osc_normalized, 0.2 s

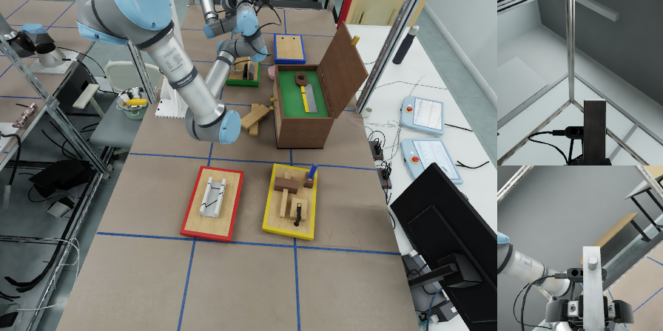R 333 132 488, -11 98 -16, 73 -3 -69, 20. L 344 170 498, 39 -80 46, -73 4 69, 20. Camera 415 -1131 1006, -2 57 -82, 100 5 1

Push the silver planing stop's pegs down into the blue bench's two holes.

[0.000, 0.000, 0.000, 0.000, 0.000, 0.000, 0.91, 0.000, 0.000, 0.000, 0.000, 0.000, 0.000, 0.99]
